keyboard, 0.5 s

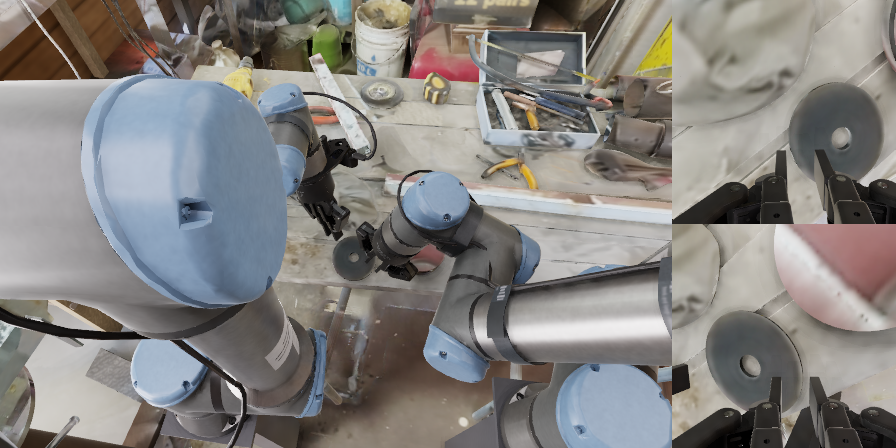R 37 715 377, -23 95 21, 70 31 -64, 21. L -47 717 453, 22 95 -20, 71 -30 -64, 21. Camera 764, -5 83 55, 100 6 0

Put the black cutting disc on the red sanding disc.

R> a4 f13 w3 x1 L> d4 f11 s3
